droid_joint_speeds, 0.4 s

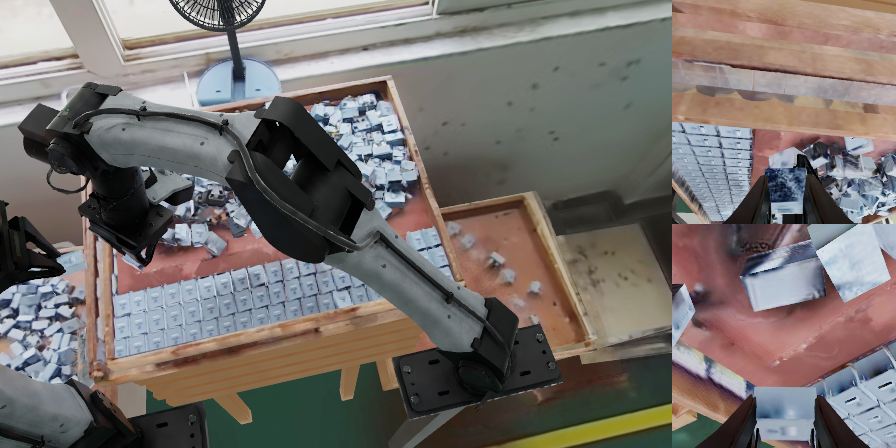R joints 54 142 126 -73 -14 97, 253 186 51, -18 16 -97, -68 -73 0, 28. L joints 29 91 60 -70 25 -69, 232 278 103, 7 -44 -90, 99 16 -1, 19. Camera -116 -6 737, 45 -11 -88, -22 -97 1

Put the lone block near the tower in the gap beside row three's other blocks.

[-0.09, -0.24, -0.28, -0.17, 0.01, -0.86, 0.82, 0.00, 0.00, 0.00, 0.00, 0.00, 0.00, 0.93]
